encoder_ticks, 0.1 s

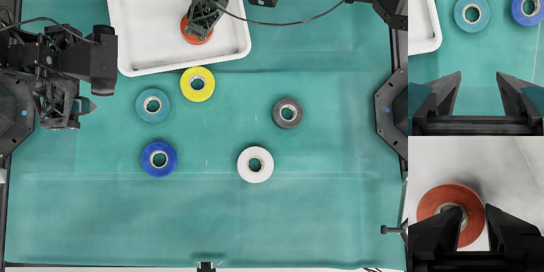R joints -25 31 -5 1 48 -4, 218 15 16, 10 23 -97, 93 -36 1, 24. L joints -1 -27 34 0 68 -2, -2 202 178, 0 -24 -97, -100 -3 1, 40. Camera -159 15 769, 14 -1 -99, 0 -100 1
1766,2403,1987,2056,2596,2003,24,2042,1743,2438,2048,2819,2028,40

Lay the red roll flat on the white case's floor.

1766,2408,1990,2056,2586,2008,11,2042,1743,2438,2048,2819,2028,40
